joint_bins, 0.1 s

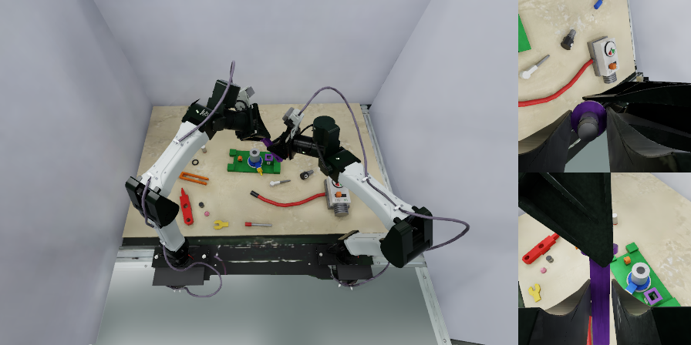R joints 29 74 61 -2 -34 -1, 307 -34 296, 43 88 -21, 87 -47 -13, 18. L joints -32 100 111 -52 25 -37, 327 -9 321, 34 -72 -61, -25 -69 68, 34. Camera -163 8 966, 48 0 -88, -1 -100 -1

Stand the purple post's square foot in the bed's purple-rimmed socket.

128 128 128 128 128 128 14 128 128 128 128 128 128 61
